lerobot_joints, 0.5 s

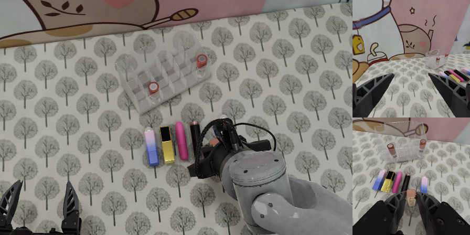R joints -72 -46 50 -126 100 45 -73, 408 -122 76, 56 10 -82, 17 -98 0, 23. L joints 136 -76 -94 -136 -9 13 -4, 363 194 135, 96 -17 -24, -18 -98 -2, 79. Camera 150 -5 952, 35 -5 -93, -15 -99 0
{"right_j1.pos": -71.6, "right_j2.pos": -46.4, "right_j3.pos": 49.6, "right_j4.pos": -126.2, "right_j5.pos": 100.5, "right_j6.pos": 44.9, "right_j7.pos": -73.3, "right_grip.pos": 29, "left_j1.pos": 135.5, "left_j2.pos": -76.2, "left_j3.pos": -93.7, "left_j4.pos": -135.9, "left_j5.pos": -9.4, "left_j6.pos": 12.6, "left_j7.pos": -3.9, "left_grip.pos": 100}

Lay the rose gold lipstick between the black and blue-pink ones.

{"right_j1.pos": -66.6, "right_j2.pos": -52.2, "right_j3.pos": 43.9, "right_j4.pos": -114.5, "right_j5.pos": 92.1, "right_j6.pos": 37.2, "right_j7.pos": -70.6, "right_grip.pos": 28, "left_j1.pos": 135.5, "left_j2.pos": -76.2, "left_j3.pos": -93.7, "left_j4.pos": -135.9, "left_j5.pos": -9.4, "left_j6.pos": 12.6, "left_j7.pos": -3.9, "left_grip.pos": 100}
